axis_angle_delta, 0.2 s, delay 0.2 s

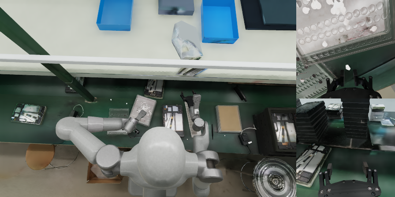R 459 -217 198, 95 15 -29, 16 -99 1, 71. L 199 166 37, 0 0 -100, -51 -86 0, 21. Camera 61 46 1282, 30 2 -95, 4 -100 -1

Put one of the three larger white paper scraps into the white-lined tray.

left position: -0.1 0.2 -0.4; rotation: 0.76 0.45 0.47 0.2; gripper: 2.2
